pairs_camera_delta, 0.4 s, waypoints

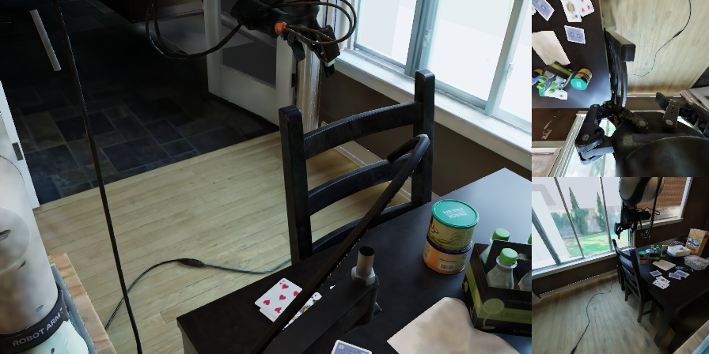R 95 -212 987, 30 67 68, -54 -47 70, 88. Camera 738, 0 -83 -56

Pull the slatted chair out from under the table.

position x=+91 y=+78 z=+104 rotation rx=+0.1 ry=+0.4 rz=-0.2
